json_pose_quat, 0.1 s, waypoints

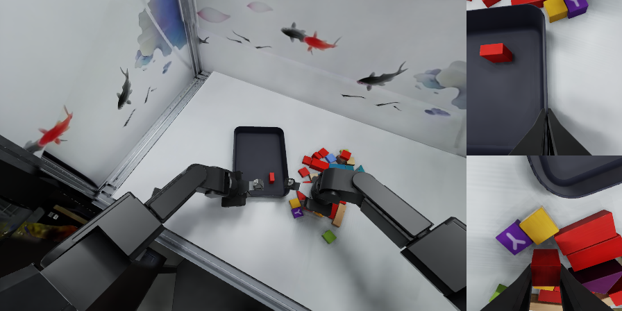R 405 -222 35, -1 0 -100, 93 -36 -1, 28. L 435 -21 34, 6 -58 -81, -99 4 -10, 3. Base. Camera 218 24 682, 49 0 -87, 0 -100 0
{"right": {"position": [0.405, -0.222, 0.035], "rotation": [0.002, -0.826, -0.563, 0.003], "gripper": 0.028}, "left": {"position": [0.435, -0.021, 0.034], "rotation": [0.184, 0.651, -0.696, 0.243], "gripper": 0.003}, "base": [0.000, 0.000, 0.000]}

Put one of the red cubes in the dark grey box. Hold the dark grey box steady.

{"right": {"position": [0.404, -0.219, 0.040], "rotation": [-0.006, -0.828, -0.560, 0.001], "gripper": 0.024}, "left": {"position": [0.434, -0.021, 0.034], "rotation": [0.182, 0.649, -0.697, 0.245], "gripper": 0.000}}
